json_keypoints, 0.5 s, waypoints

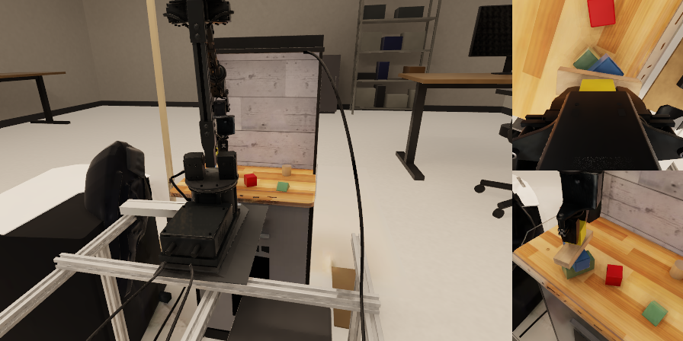R 236 48 103, 0 0 -100, -93 -38 1, 30. Camera -522 -177 341, 92 16 -35, 17 -99 -1
{"arm": {"points": [236.3, 48.8, 223.3, 258.8, 57.6, 103.1, 212.8, 39.0, 103.4]}}

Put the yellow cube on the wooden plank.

{"arm": {"points": [235.5, 50.1, 210.2, 251.6, 56.7, 89.9, 216.0, 42.0, 90.5]}}
